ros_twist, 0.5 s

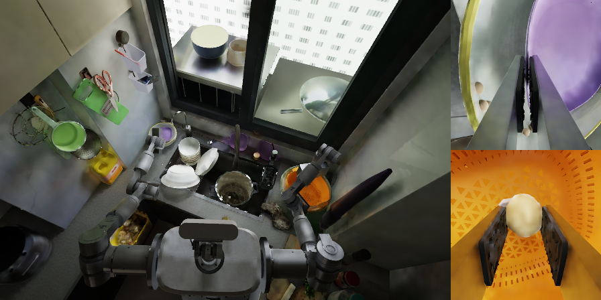R 513 -552 306, -16 -2 -99, 17 -99 -1, 25. L 828 405 250, 55 2 -84, 84 3 55, 3. Camera -113 -35 1638, 54 -1 -84, 2 -100 2

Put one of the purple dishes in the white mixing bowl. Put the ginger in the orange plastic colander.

right_twist: {linear: {x: 0.019, y: -0.008, z: -0.073}, angular: {x: -0.01, y: 0.00, z: 0.01}}
right_gripper: {position: 0.018}
left_twist: {linear: {x: 0.001, y: -0.001, z: -0.008}, angular: {x: 0.00, y: 0.00, z: 0.00}}
left_gripper: {position: 0.018}
